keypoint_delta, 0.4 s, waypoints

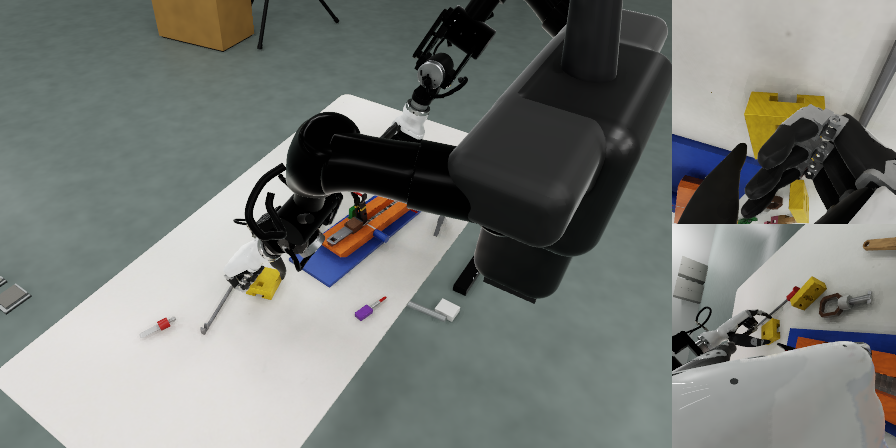R 72 675 988, -83 45 -33, 22 81 54, 88, tips -34 87 226, -23 191 197, -40 120 158, -60 125 150, -80 130 142. L -151 816 789, 23 86 45, -95 10 30, 70, tips 35 100 227, 27 186 204, 41 123 159, 61 128 151, 82 134 144. Camera 841, 0 65 76, 100 0 0

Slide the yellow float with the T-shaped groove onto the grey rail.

R499500500500494496501503502t500501500i499499501 L501507503495501503507499499t500500500i500500500
